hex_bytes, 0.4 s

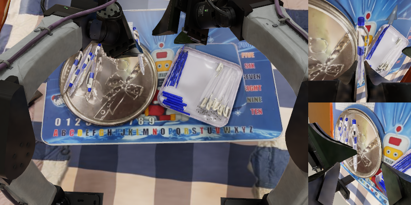R 25 598 363, -71 63 32, 68 72 12, 74. L -55 643 345, 45 82 35, 83 -52 17, 10. Camera 733, -1 95 30, 100 2 0

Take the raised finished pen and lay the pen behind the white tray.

8058068008007FE7FB27987E8998746E580F757FFF
